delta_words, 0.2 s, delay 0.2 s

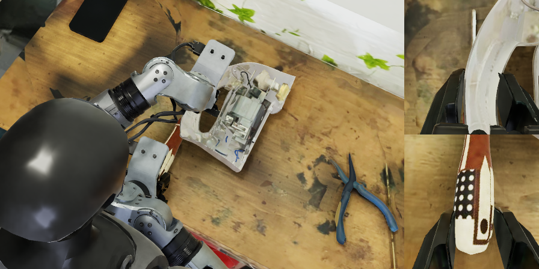R -80 944 298, 26 77 58, 91 0 -41, 30. L 2 915 440, 11 91 41, 87 11 -47, 27. Camera 962, 0 93 37, 100 0 0

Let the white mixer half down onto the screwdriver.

R right 13 down 2 away 21 cw 1 close 30 L left 1 down 2 tipright 1 close 27
